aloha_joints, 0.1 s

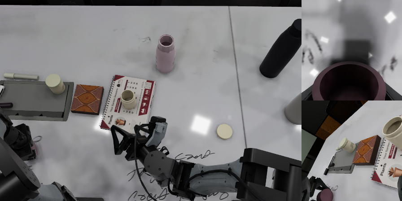R joints 74 104 39 52 34 58, 212 119 138, 76 63 -18, 29 -58 -76, 97. L joints 41 88 46 -49 0 -74, 175 440 27, -1 -1 -100, 91 42 -1, 55. Camera -47 33 900, 42 2 -91, 2 -100 -1
[0.714, 1.541, 0.810, -0.848, 0.000, -1.284, 0.56, 1.299, 1.811, 0.676, 0.910, 0.591, 1.013, 0.99]

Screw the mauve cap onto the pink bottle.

[0.617, 1.420, 0.836, -0.983, 0.090, -1.236, 0.14, 1.309, 1.792, 0.662, 0.896, 0.607, 1.028, 1.00]
